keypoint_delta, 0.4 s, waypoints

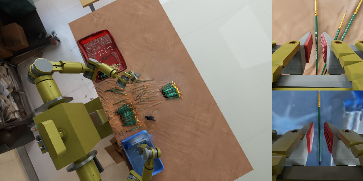R 31 1260 -423, -32 92 -24, -59 0 80, 18. L -1 1268 222, 18 98 12, 54 0 -84, 16. Camera 1287, 0 100 8, 100 0 0

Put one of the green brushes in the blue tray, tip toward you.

R500503500495500507505500493 L500500500502500496497500504
